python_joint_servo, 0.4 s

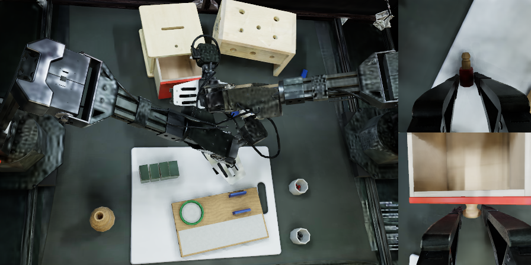R joints -4 32 -6 -37 47 102, 126 80 57, 45 31 -83, 17 -95 -26, 24. L joints -8 25 7 14 46 -47, -37 1 24, 14 -21 -97, -87 -49 -2, 17. Camera -252 200 863, 32 -18 -93, -6 -98 17
right.servo_j([-0.072, 0.563, -0.103, -0.638, 0.816, 1.784])
right.gripper.move(0.024)
left.servo_j([-0.139, 0.431, 0.120, 0.242, 0.809, -0.816])
left.gripper.move(0.017)

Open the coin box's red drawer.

right.servo_j([-0.077, 0.562, -0.104, -0.629, 0.819, 1.774])
right.gripper.move(0.047)
left.servo_j([-0.129, 0.435, 0.114, 0.246, 0.802, -0.818])
left.gripper.move(0.002)
